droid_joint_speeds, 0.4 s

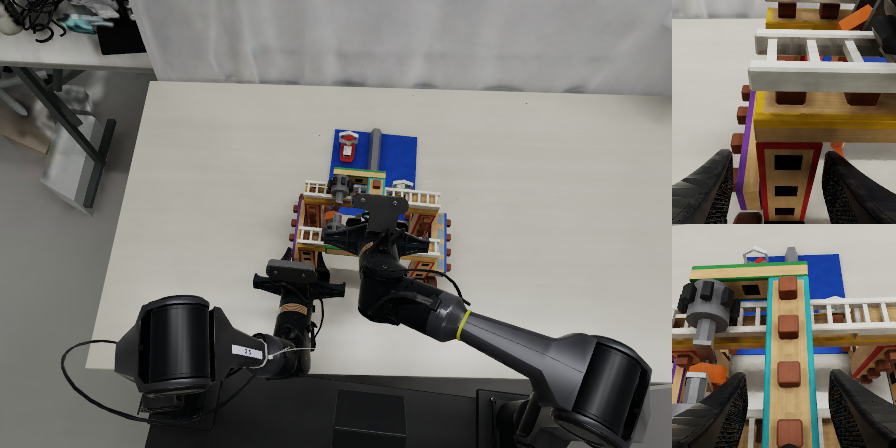R joints 66 96 -69 -50 56 90, 284 -8 225, 72 4 -70, 3 -100 -2, 46. L joints -77 103 -26 -86 -63 21, 247 111 115, 91 2 -41, 1 -100 -3, 51. Camera -38 35 950, 39 3 -92, 11 -99 2

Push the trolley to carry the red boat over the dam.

[-0.08, 0.08, -0.14, 0.06, 0.02, -0.15, 0.56, 0.07, 0.04, -0.01, 0.09, 0.02, -0.04, 0.48]
